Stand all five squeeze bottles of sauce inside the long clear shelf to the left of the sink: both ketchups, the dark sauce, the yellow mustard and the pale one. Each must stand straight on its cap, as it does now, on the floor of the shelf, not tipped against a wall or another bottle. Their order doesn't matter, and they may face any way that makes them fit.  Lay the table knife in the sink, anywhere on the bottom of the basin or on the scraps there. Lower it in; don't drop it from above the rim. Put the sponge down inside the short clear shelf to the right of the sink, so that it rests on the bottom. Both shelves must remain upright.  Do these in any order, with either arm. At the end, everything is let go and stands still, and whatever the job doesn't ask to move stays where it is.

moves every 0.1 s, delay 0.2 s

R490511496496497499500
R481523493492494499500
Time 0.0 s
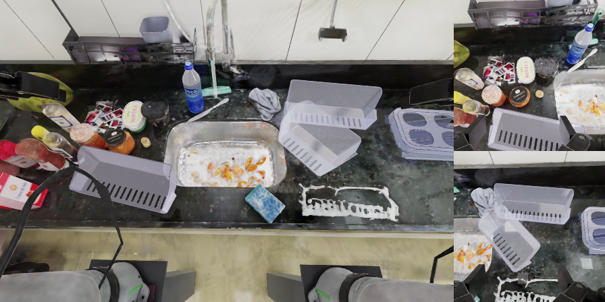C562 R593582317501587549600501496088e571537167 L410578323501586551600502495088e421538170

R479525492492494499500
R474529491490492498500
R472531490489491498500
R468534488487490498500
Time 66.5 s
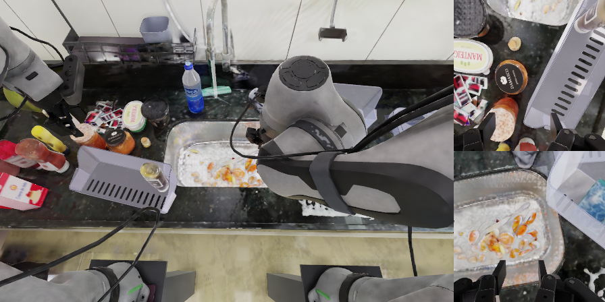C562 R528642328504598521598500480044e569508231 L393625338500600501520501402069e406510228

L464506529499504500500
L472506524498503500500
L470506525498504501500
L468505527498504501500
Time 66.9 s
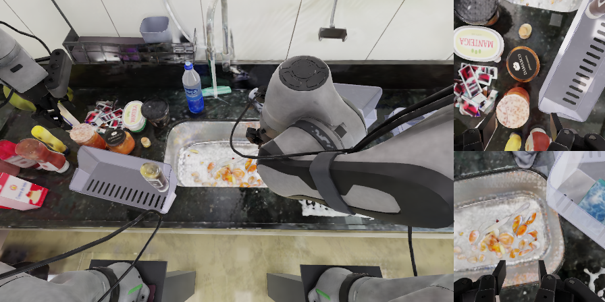C562 R528642328504598521598500480044e569508231 L385625343500600502518501402069e407509234

L463505530498504500500
L471505524498504500500
L469506524497504501500
L467506524497504501500
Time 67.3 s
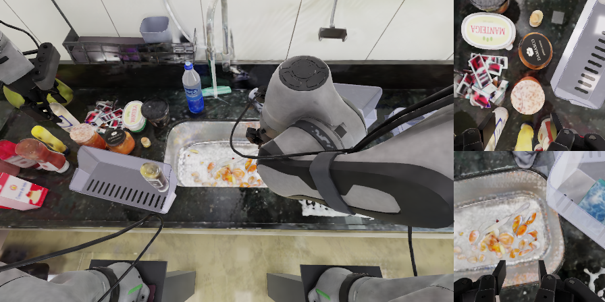C562 R528642328504598521598500480044e569508231 L375625349501600502516502401069e409510243

L462505527497504501500
L470505520497504500500
L469507521496504500500
L470508521496504500500
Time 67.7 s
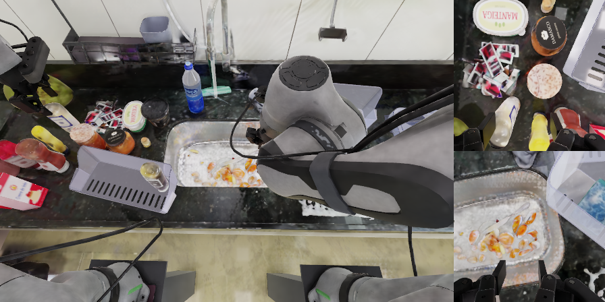C562 R528642328504598521598500480044e569508231 L366625356500600503514503401069e412511253

L469508522496504500500
L471509520496504500500
L481508515496504500500
L489513512497503499500
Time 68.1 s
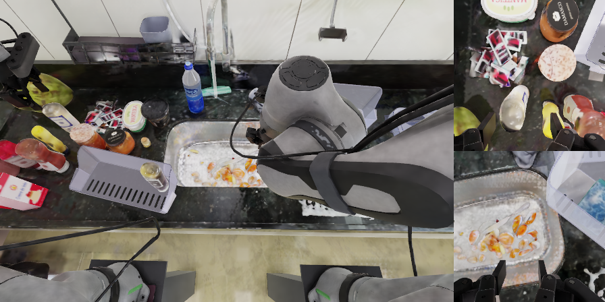C562 R528642328504598521598500480044e569508231 L355625362499600503511503401069e413515264

L495515510497503499500
L497517508498503498500
L497516507498502498500
L497515506498502499500
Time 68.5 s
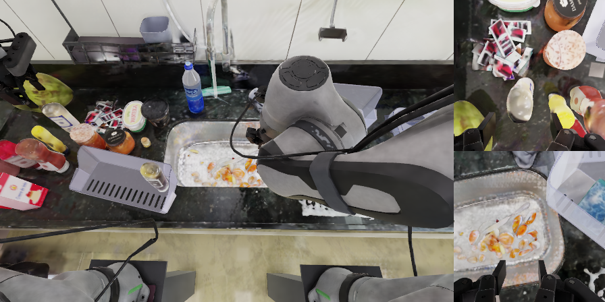C562 R528642328504598521598500480044e569508231 L350627365499600502510502401069e413518270

L497514506
L498514507
L498514508
L498512507
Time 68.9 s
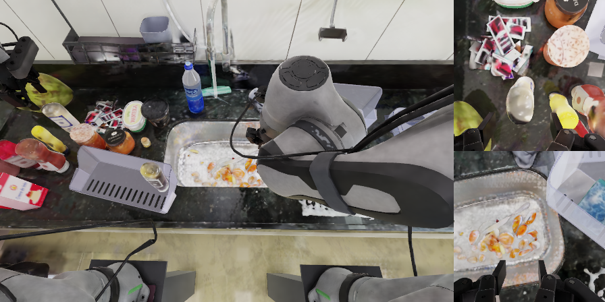C562 R528642328504598521598500480044e569508231 L349630365499600500510501400069e413519273

L498510507
L499508506
L500507506
L501506506
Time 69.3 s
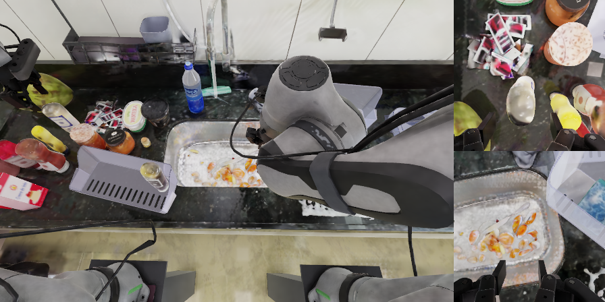C562 R528642328504598521598500480044e569508231 L348632366499600500510500400069e413520275

L502506505
L501505504
L500504503
L500502502
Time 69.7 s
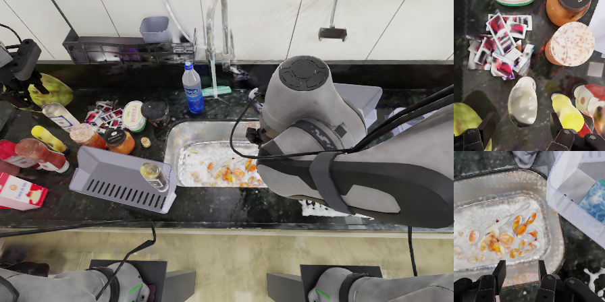C562 R528642328504598521598500480044e569508231 L348633367500600500509500400069e413521276

hold
hold
hold
hold
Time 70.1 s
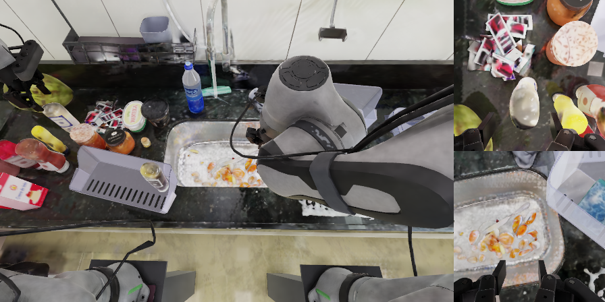C562 R528642328504598521598500480044e569508231 L348634368499600499508499400069e413522277

hold
L500504499500496499500
L500509498500492499500
L499517498500490500500
L499522498500489500500
L500522498500491501500
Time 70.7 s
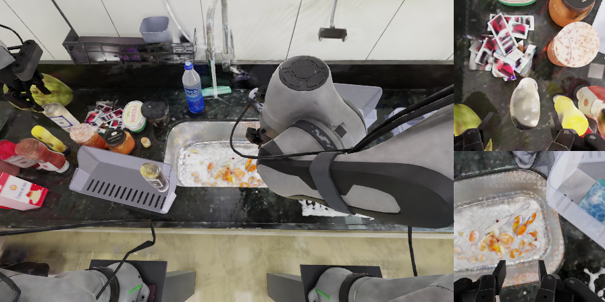C562 R528642328504598521598500480044e569508231 L348635368500600500510500401069e413522278

L501521497499493500500
L502517497499495500500
L502514497500496500500
L502513498500496501500
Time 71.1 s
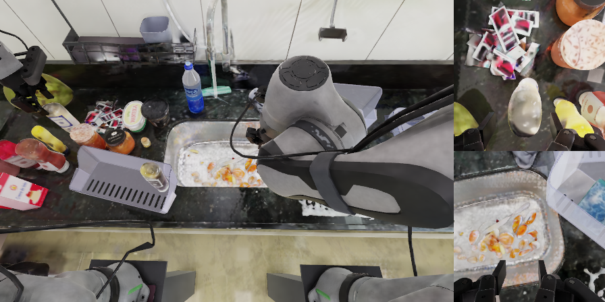C562 R528642328504598521598500480044e569508231 L347640368501600500516500401069e413524280

L502512497500497501500
L503513497500497500500
L503512497
L502509496
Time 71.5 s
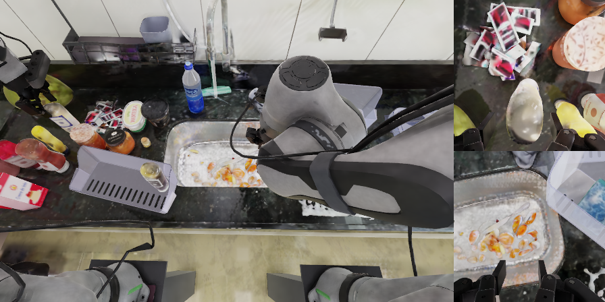C562 R528642328504598521598500480044e569508231 L347643368500600500517500401069e413525282

L502506496
L502503496
L503502497
L503502497
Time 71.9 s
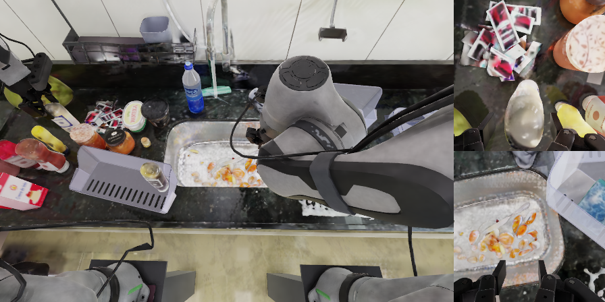C562 R528642328504598521598500480044e569508231 L347645368501600499518499402069e413526283

L503502497
L503501497
L503499498
L502498499
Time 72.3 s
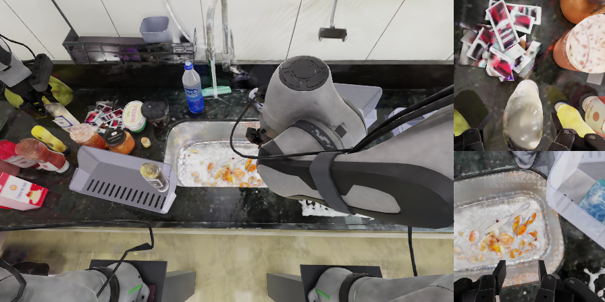C562 R528642328504598521598500480044e569508231 L347646368500600499519499402069e413526283

L502497499
L502497499
L502498499
L501498499
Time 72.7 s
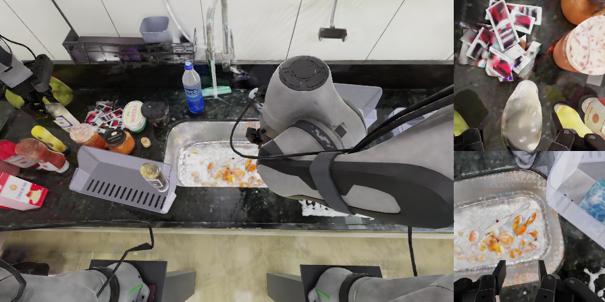C562 R528642328504598521598500480044e569508231 L347646367501600500520500402069e413526283

hold
hold
hold
hold
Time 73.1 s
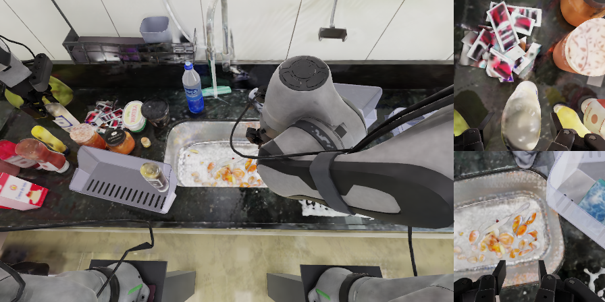C562 R528642328504598521598500480044e569508231 L348646367501600500520500402069e413525282

L499501500500500501460
L499500500500500501460
L499500499500500501460
L499500499499500501460
L498500499499500501460
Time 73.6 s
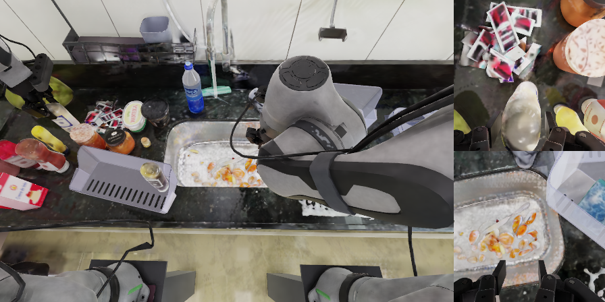C562 R528642328504598521598500480044e569508231 L348646367501600500520500402052e413525282

L498500499499500501460
L498500499499500501460
L498500499499500500460
L498500499
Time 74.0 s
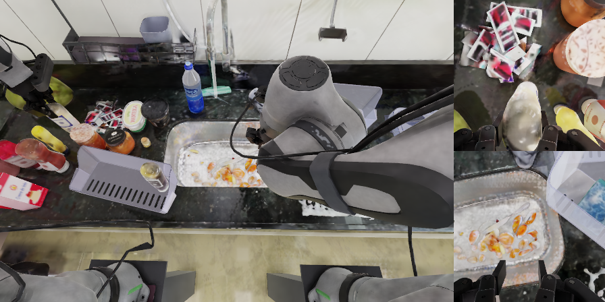C562 R528642328504598521598500480044e569508231 L348646367501600500520500402044e413525282

L498500499
L498500499
L498500499
L499484499
L499468499500501500490
L504446498
L510428498
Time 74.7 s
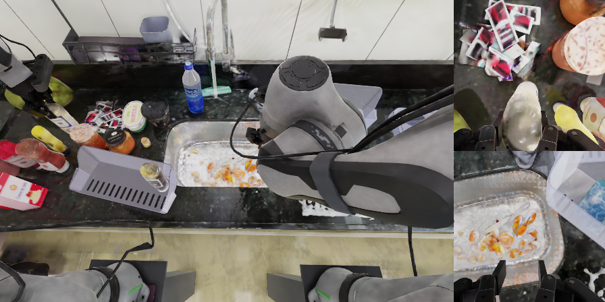C562 R528642328504598521598500480044e569508231 L347645367499600499520499402044e413524281

L521422491502501498490
L530423484502502498490
L537439477501503498490
L543456471501503497490
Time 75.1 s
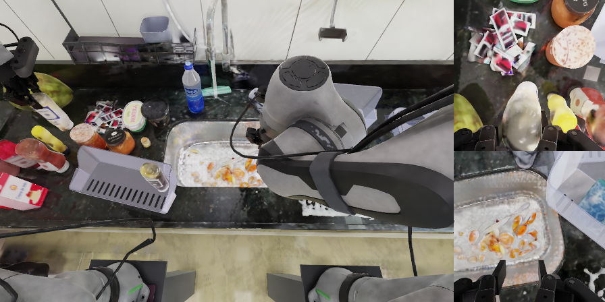C562 R528642328504598521598500480044e569508231 L348629365498600498519499402044e413519273

L545470468502504497490
L546481466502504497490
L548487466502504497490
L549489466502504497490
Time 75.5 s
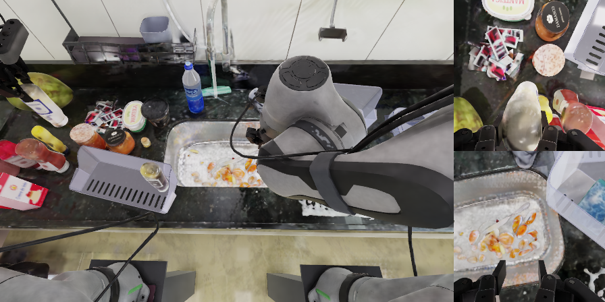C562 R528642328504598521598500480044e569508231 L356616359497600498516499401044e412513259

L550491466502504497490
L549491466503504497490
L548491466503504498490
L548491466503504498490
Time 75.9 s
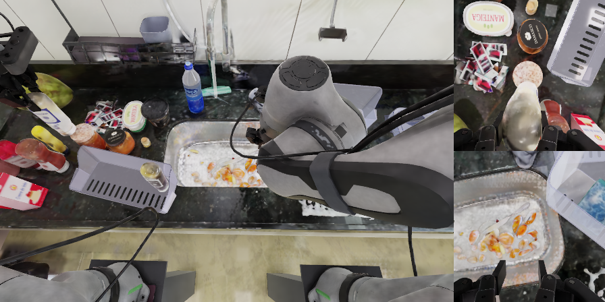C562 R528642328504598521598500480044e569508231 L368614348498600497512497401044e409510242

L547491466503504498490
L546492466503503498490
L545492465503503498490
L543492465502503499490
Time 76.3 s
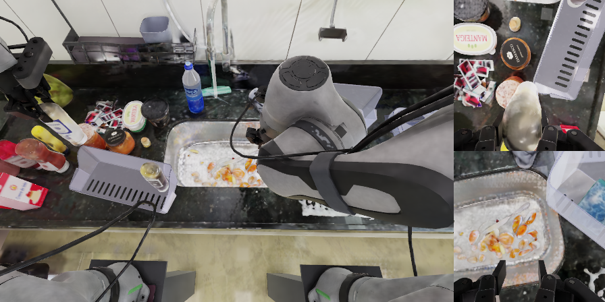C562 R528642328504598521598500480044e569508231 L381614339499600498509498400044e407509228

L542491465502503499490
L541491465502503499490
L540492465502503499490
L539492465502503499490
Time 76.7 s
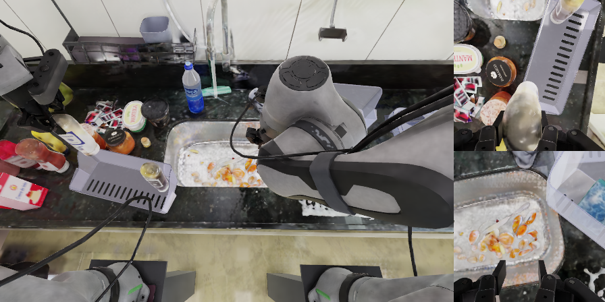C562 R528642328504598521598500480044e569508231 L393614329499600498505498400044e405512216

L539492465502503500490
L539493465502503500490
L539493465502503500490
L540494465502504499490
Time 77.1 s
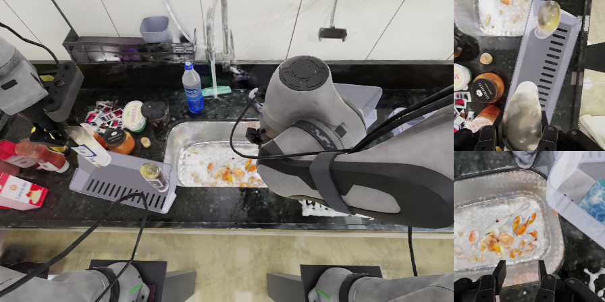C562 R528642328504598521598500480044e569508231 L403614321500600498502498400044e404515206

L539495468502504499490
L538495472502503498490
L535495476502503497490
L527495483502502496490
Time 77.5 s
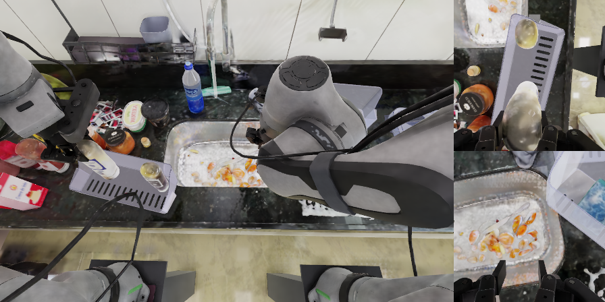C562 R528642328504598521598500480044e569508231 L414614310497600498498498400044e403520194

L524497486501501496490
L522498488500500496490
L522499489500500496490
L521499491500500497490
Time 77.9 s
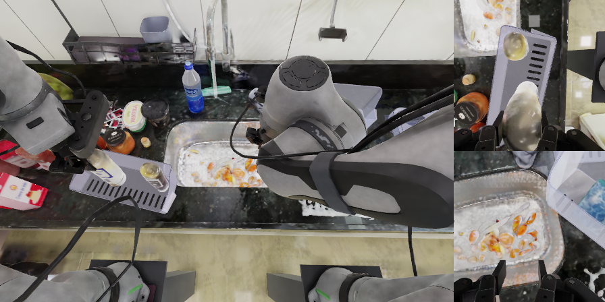C562 R528642328504598521598500480044e569508231 L419615305497600500496500400044e401524188

L520498492500500497490
L519498493500500497490
L519498493500500496490
L519498494500500496490
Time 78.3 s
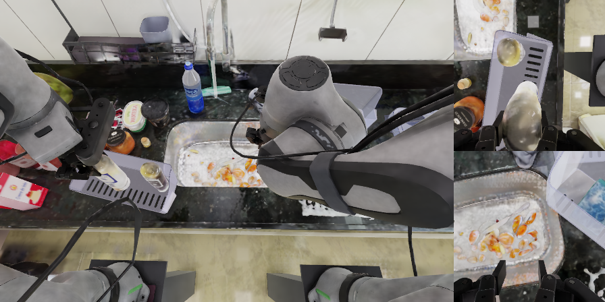C562 R528642328504598521598500480044e569508231 L421617302497600500496500400044e401526186

L517496495500500496490
L515495497501500497490
L513494499501500497490
L513493500501500497490
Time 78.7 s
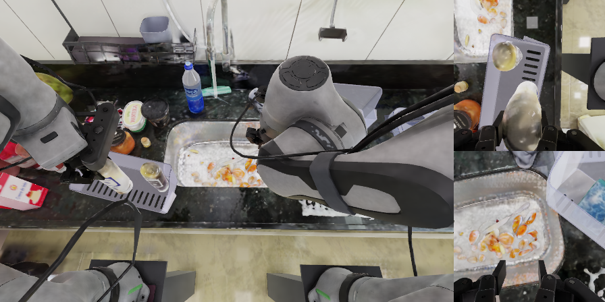C562 R528642328504598521598500480044e569508231 L423618300497600499496499400044e400527185

L512493500500500496490
L512493500500500496490
L510494501
L506495501
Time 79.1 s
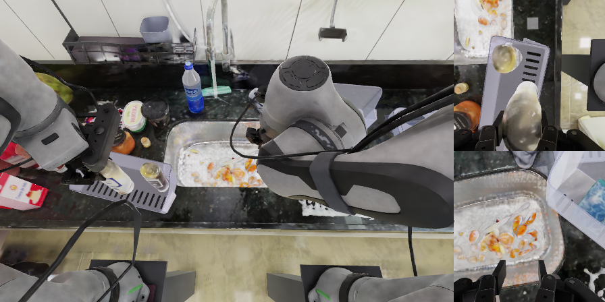C562 R528642328504598521598500480044e569508231 L424618300498600500496500400044e400527185

L503496501
L501497501
L500497501
L499498501
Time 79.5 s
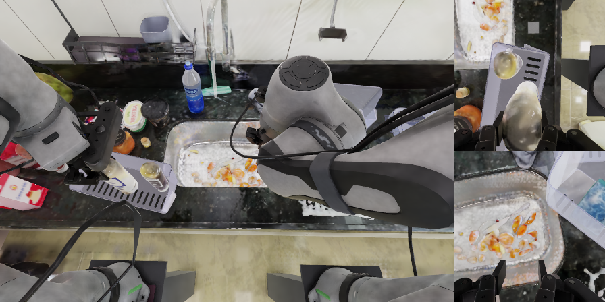C562 R528642328504598521598500480044e569508231 L427617300500600500496500400044e400528184

hold
hold
hold
hold
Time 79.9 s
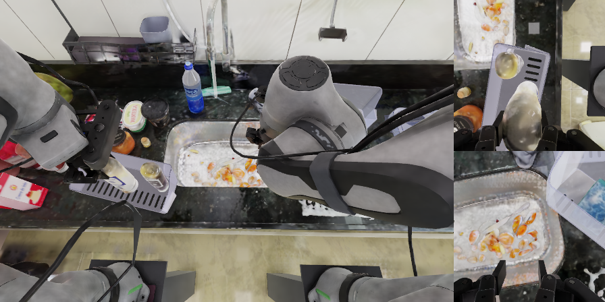C562 R528642328504598521598500480044e569508231 L427616300500600500496500400044e400528184

hold
hold
hold
hold
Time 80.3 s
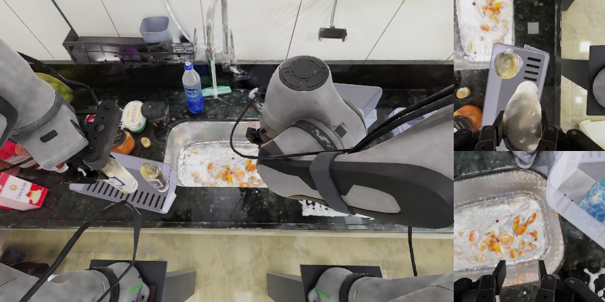C562 R528642328504598521598500480044e569508231 L427617300500600500496500400044e400528184

hold
hold
hold
hold
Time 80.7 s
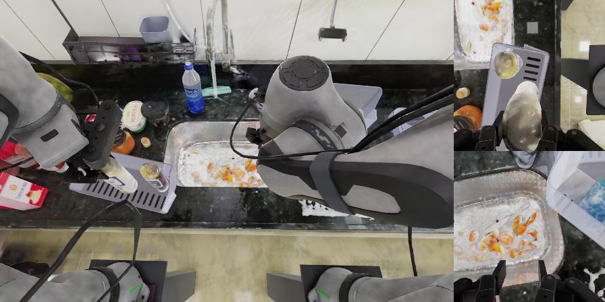C562 R528642328504598521598500480044e569508231 L426617300500600499495499400044e400527185

L500515500
L499530500
L499533500
L499543500
L497546501
L496547502
L494543501
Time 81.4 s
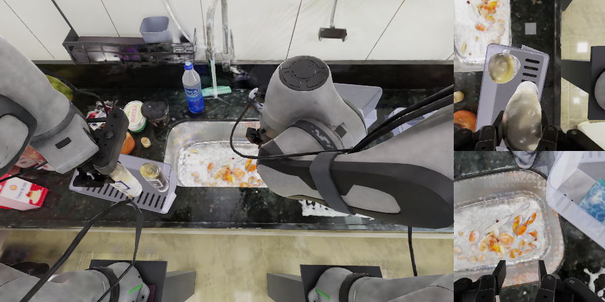C562 R528642328504598521598500480044e569508231 L428624300501600498495498400044e401525188

L493537501502500502490
L493531501503500502490
L493526502503500502490
L495522501503500501490
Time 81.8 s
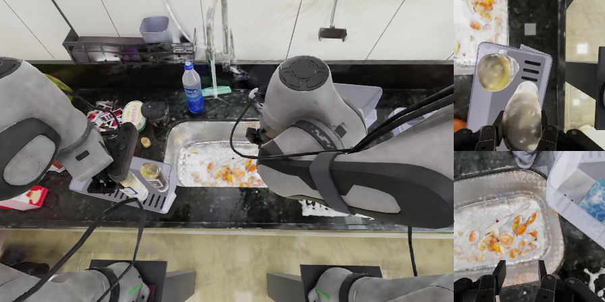C562 R528642328504598521598500480044e569508231 L428635300501600497496497400044e402521194

L500518500503499501490
L504516500503499500490
L507514500503499500490
L507513500504499500490
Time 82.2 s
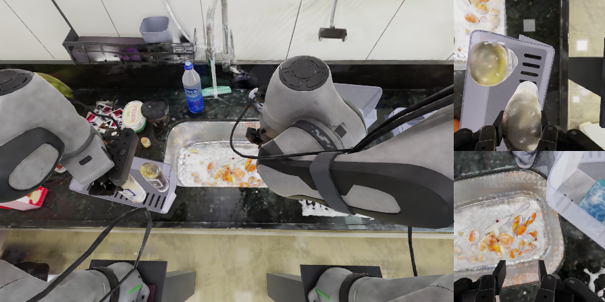C562 R528642328504598521598500480044e569508231 L425640300500600497495497400044e396520199

L505513501504499500490e468511507
L507510500504499499490
L509505500504499498490
L509502501504499499490e491506496
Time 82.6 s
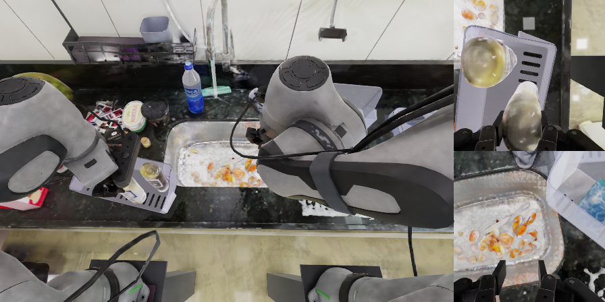C562 R528642328504598521598500480044e569508231 L424644300499600497495496400044e388521203

L508501500504499499490e495505494
L507502500504499499490
L507502500504499499490
L508502499503500499490e497504495
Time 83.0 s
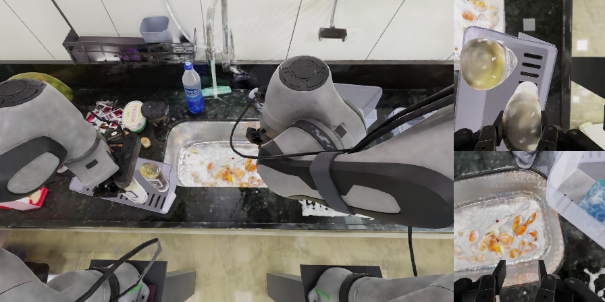C562 R528642328504598521598500480044e569508231 L424644300499600497495497400044e385522204

L507502498e500502495
L504501498
hold
hold
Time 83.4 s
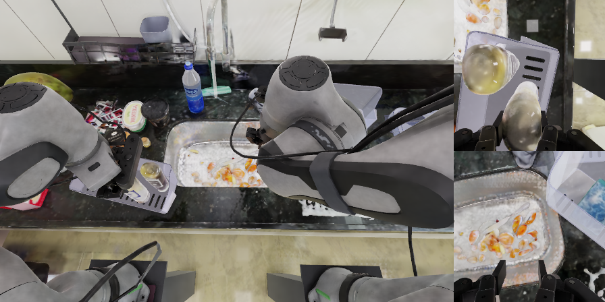C562 R528642328504598521598500480044e569508231 L426645301500600499496500400044e383523203

L498501500
L497501500
L497501500
L497501500
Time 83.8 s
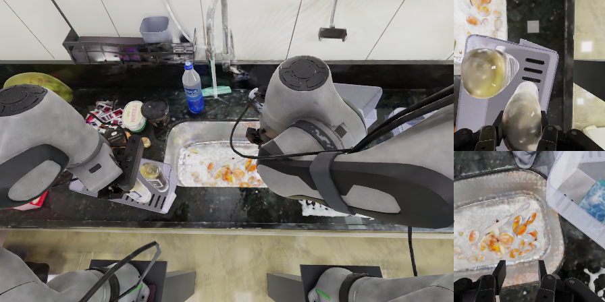C562 R528642328504598521598500480044e569508231 L427645300500600500495500400044e383524202

L498501500
hold
hold
hold
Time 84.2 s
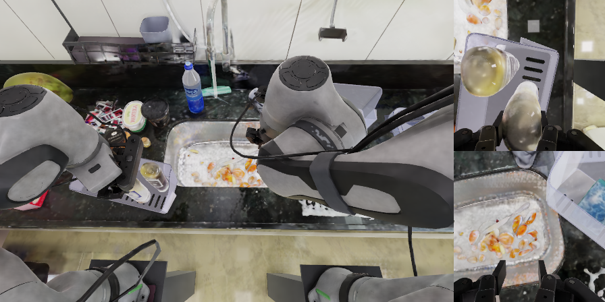C562 R528642328504598521598500480044e569508231 L427645300500600500496500400044e384524202

L499500500500500500518
L499500500500500500518
L499500500500500500518e501499502
L501500500499500500512e501499502
Le501499502
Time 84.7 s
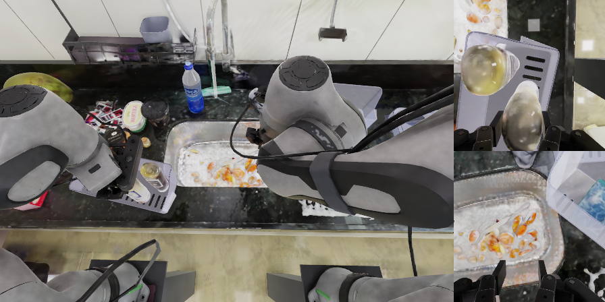C562 R528642328504598521598500480044e569508231 L426645300500600501496501400054e384524202

hold
hold
hold
hold
hold
